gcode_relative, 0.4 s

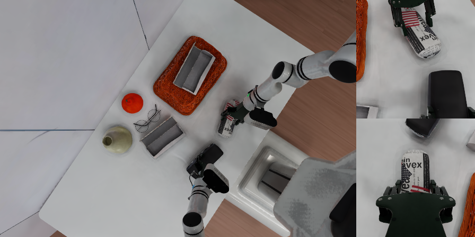R 308 -89 41, 4 47 -88, 94 27 19, 57. L 292 104 45, 7 -47 -88, -96 20 -18, 54. Camera 461 55 997, 2 -3 -100, -82 -57 0

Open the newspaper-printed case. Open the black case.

T1 G91 G1 X-4.0 Y-0.3 Z5.7 A2.8 B-12.1 C0.0 S45.6
T2 G91 G1 X-3.1 Y0.9 Z5.4 A-2.5 B-12.3 C0.1 S43.4
